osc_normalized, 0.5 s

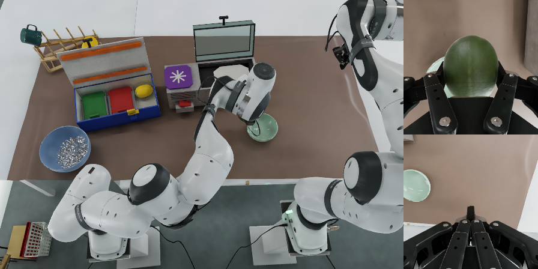R 418 -476 376, 0 -1 -100, 9 -100 1, 0. L 374 -180 121, 12 -1 -99, 99 -5 12, 62. Camera -230 27 1163, 44 -1 -90, -2 -100 0

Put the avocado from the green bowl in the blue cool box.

[0.000, 0.000, 0.000, 0.000, 0.000, 0.000, 1.00, 0.094, 0.368, 0.060, -0.020, -0.004, -0.220, 0.49]
